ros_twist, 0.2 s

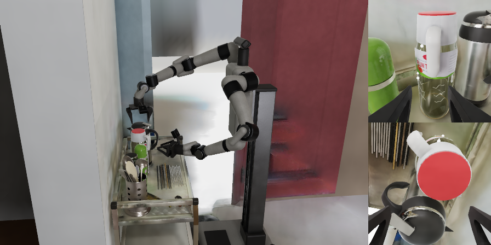R 548 -3 318, -2 1 -100, 97 23 -2, 89. L 442 102 198, 89 -46 -5, -46 -89 -1, 41. Camera 511 1793 957, -11 -93 -34, -99 11 0

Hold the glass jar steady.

right_twist: {linear: {x: 0.009, y: 0.015, z: -0.005}, angular: {x: 0.00, y: 0.00, z: 0.00}}
right_gripper: {position: 0.089}
left_twist: {linear: {x: 0.008, y: -0.011, z: 0.001}, angular: {x: -0.07, y: -0.12, z: 0.04}}
left_gripper: {position: 0.042}
